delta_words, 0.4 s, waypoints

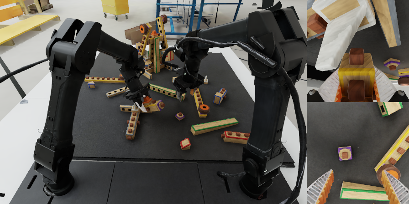R 145 430 563, 2 99 13, 84 -9 54, 64. L -27 479 538, 44 85 -29, 54 1 84, 31. Camera 557, 0 64 77, 100 -1 0

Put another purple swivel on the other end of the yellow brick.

R left 15 down 67 near 12 tipnear 7 ccw 5 tipleft 1 close 1 L right 0 close 12
